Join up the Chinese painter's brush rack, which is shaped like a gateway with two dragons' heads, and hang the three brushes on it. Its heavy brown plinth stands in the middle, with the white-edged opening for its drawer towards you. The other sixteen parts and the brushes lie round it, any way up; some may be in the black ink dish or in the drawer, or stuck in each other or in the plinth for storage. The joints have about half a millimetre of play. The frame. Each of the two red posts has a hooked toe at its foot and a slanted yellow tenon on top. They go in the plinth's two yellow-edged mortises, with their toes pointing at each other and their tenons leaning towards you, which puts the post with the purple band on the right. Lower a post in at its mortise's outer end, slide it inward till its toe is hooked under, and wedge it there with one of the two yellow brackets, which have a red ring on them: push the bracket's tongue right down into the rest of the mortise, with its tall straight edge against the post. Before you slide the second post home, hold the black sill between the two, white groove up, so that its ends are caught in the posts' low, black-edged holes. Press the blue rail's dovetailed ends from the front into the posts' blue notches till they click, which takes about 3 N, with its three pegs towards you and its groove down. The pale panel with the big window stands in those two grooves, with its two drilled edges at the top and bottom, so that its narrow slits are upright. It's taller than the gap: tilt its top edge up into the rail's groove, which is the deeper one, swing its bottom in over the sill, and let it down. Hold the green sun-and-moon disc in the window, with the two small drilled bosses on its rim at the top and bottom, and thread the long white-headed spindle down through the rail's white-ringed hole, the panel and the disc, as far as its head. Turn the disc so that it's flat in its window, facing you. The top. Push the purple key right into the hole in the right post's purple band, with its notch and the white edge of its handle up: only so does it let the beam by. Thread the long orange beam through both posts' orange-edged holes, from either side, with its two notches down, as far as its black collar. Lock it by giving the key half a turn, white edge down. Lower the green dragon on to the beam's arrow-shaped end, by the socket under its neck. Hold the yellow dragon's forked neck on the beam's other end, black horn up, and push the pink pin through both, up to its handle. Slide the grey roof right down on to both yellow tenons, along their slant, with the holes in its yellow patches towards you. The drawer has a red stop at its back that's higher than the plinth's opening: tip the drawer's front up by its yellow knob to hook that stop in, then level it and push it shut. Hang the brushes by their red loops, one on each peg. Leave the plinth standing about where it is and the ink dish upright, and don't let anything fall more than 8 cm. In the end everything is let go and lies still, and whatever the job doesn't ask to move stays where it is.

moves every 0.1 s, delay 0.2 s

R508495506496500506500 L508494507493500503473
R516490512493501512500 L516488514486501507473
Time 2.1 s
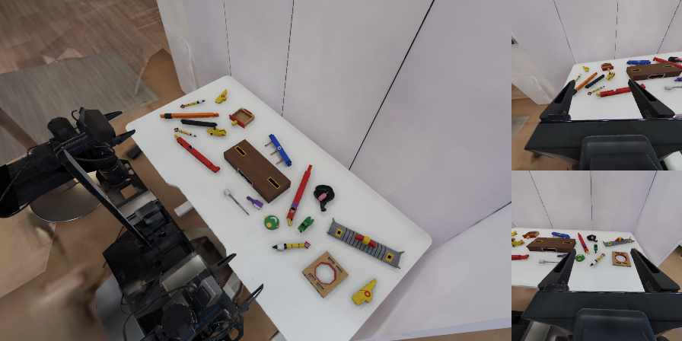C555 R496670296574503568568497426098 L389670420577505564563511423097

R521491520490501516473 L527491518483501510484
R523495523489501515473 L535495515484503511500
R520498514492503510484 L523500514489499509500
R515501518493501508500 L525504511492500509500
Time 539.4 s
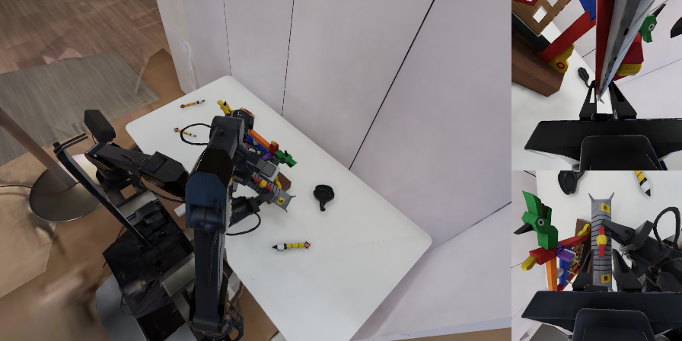C555 R501673363538592508451527417046 L513693363585501553528415456024

R486478496506489489505 L476483505497502498490
R489488497503492493500 L477482504497502498490
R491491497503493494500 L477481507497502498490
R492490498504492492500 L473485511497503498490
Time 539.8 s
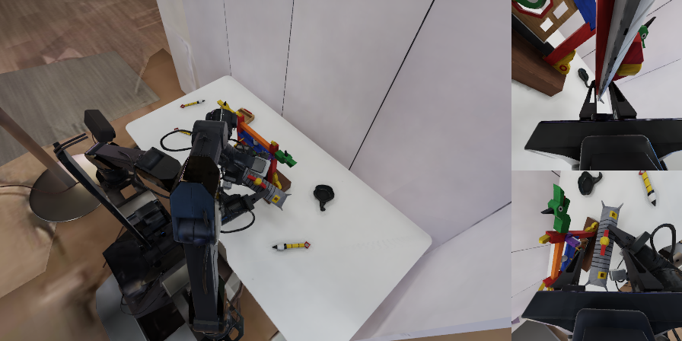C555 R496665362548586520468539414069 L507689364586500552526413458024

R490489497504492492500 L470483514496503498490
R489489496504492492500 L471480516495503497490
R490489497504491492500 L472479517495503497490
R490490497504491492500 L472479518495503497490
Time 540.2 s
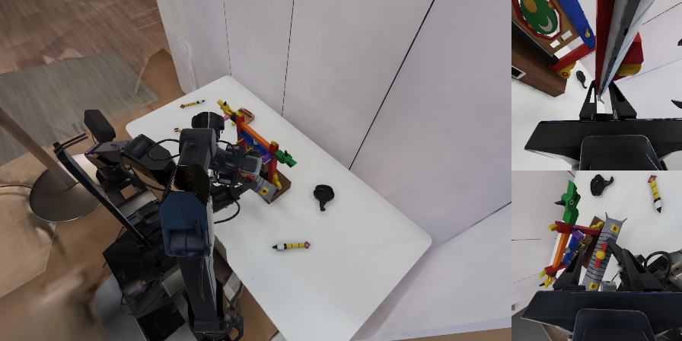C555 R493661361555578529481546413069 L497683368588500548521411461024

R491490497504492492500 L474478519494503497490
R490490497504492492500 L475476521493504497490
R490490497504492492500 L477476522494504497490
R490490497504491492500 L481473524493504496490
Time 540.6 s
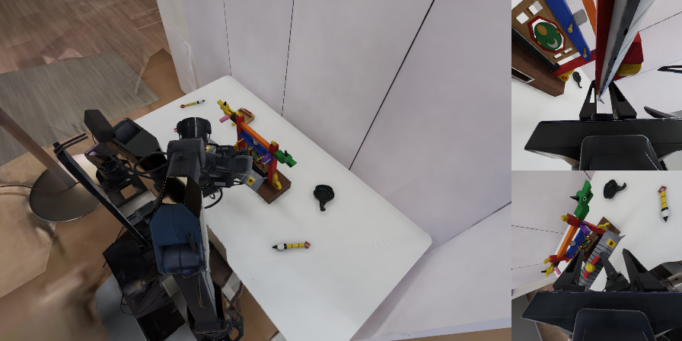C555 R490657361559570540497551414069 L487675373591500542515407467024

R490490497504491491500 L484472524491505496490
R491491497504492493500 L488475523492504497490
R490491497504491492500 L496473522491505497490
R489488497505489489500 L504473522489507496490
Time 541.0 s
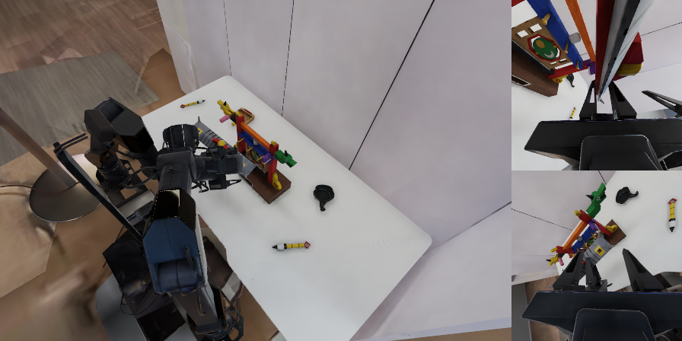C555 R486654360561561550513555418069 L481664381594499535508403476024

R488488497506488488500 L515472523489506496490
R488488497506488489500 L523473521489505496490
R492493497504493493500 L518482514493502497490
R493494498503494495500 L521488511494501497490
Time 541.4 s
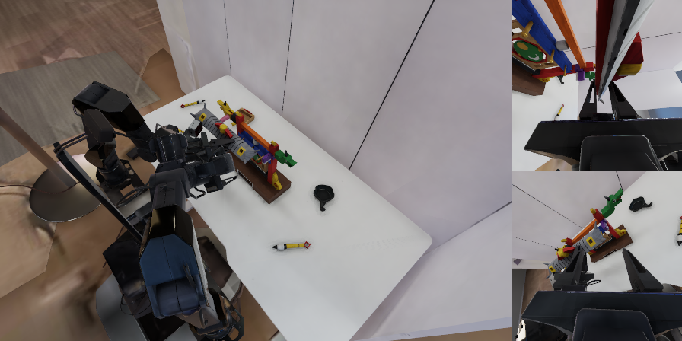C555 R482649360561547564535556425069 L486656386597501524503401489024

R494494500503493494500 L527493507493503498490
R494494499504494494500 L530494507494503499490
R496495498503496495500 L523497509496501500490
R495496499502495495500 L518499506497501499490
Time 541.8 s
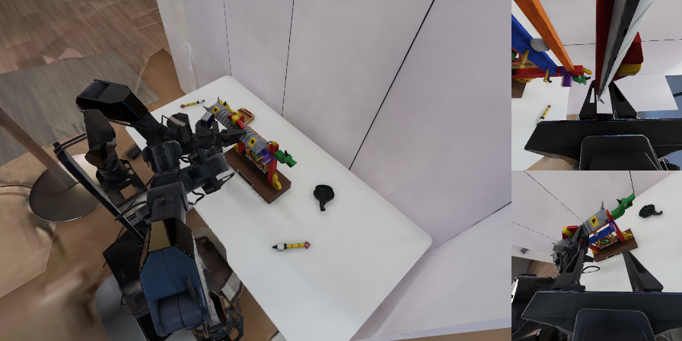C555 R480646360559539571545556431069 L495652389598500520501400497024

R495495501503494495500 L515500505497501499490
R496496500503494496500 L514503505
R497497500502496496500 L512503505
R497497500501497497500 L510502504498500499490
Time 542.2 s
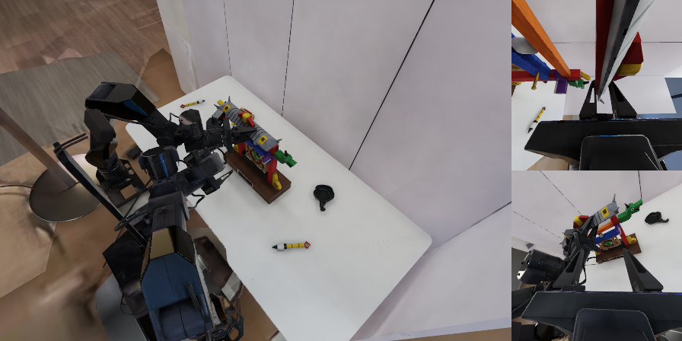C555 R478644360557532576554555436069 L501652390598501519501400500024

R497498500501497498500 L508501503
R499497502502496496500 L504501503
R501497505503495495500 L502500503
R503499505502496496500 L501500502
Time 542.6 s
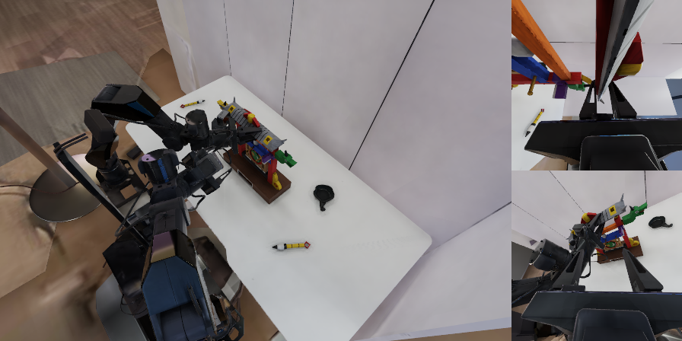C555 R477643360554528579560553440069 L504652390598500518500400501024

R504500502 L501500502
R503500500 L501500502
L500500502
L500500502
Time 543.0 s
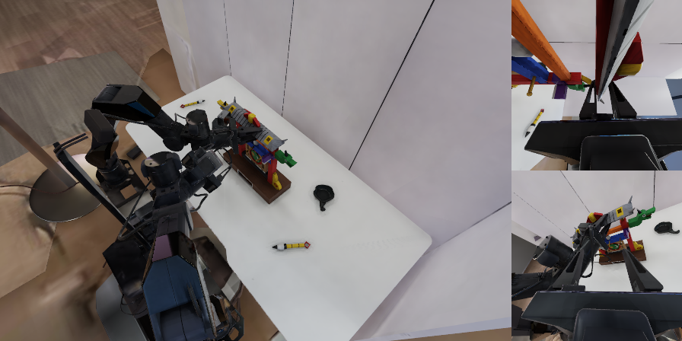C555 R477643362552525582564552444069 L504652391598500518500400501024

hold
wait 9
L501503502
L502505504
L502505504
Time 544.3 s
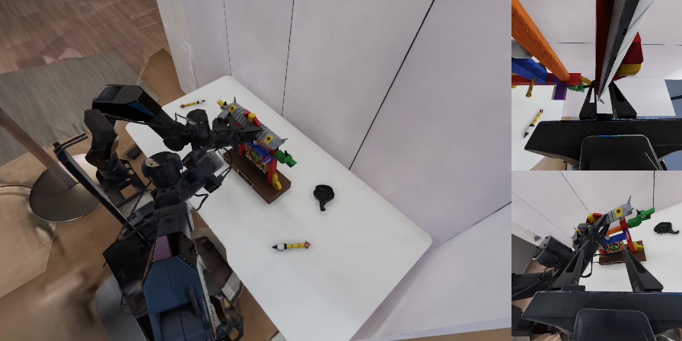C555 R477643362552525582564552444069 L504652391598499519499400502024

L502505503
L502505501
L502506501
L503507501
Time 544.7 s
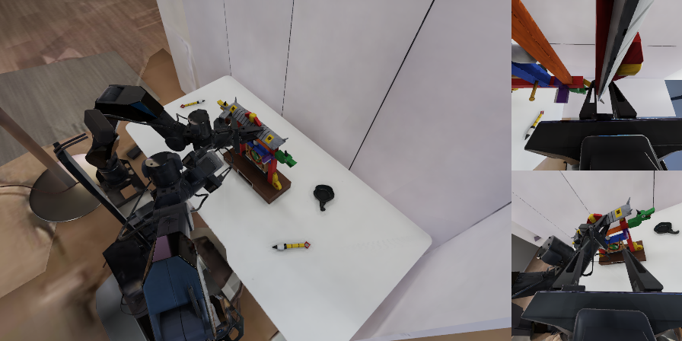C555 R477643362552525582564552444069 L505654393598499519499400502024

L502504501
L501502501
hold
hold
